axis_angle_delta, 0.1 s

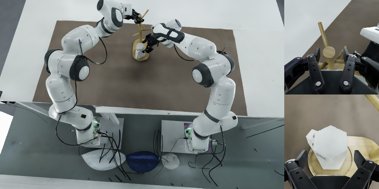R 598 31 93, -4 67 -74, 100 5 -1, 87. L 714 54 275, 41 -64 -65, -85 -53 -1, 53. Camera -212 0 1186, 35 1 -94, 6 -100 1

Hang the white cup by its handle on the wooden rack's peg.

right position: 0.0 0.0 0.0; rotation: -0.23 -0.90 -0.37 0.6; gripper: 8.8
left position: 0.0 0.0 0.0; rotation: -0.23 0.75 -0.61 0.1; gripper: 5.3
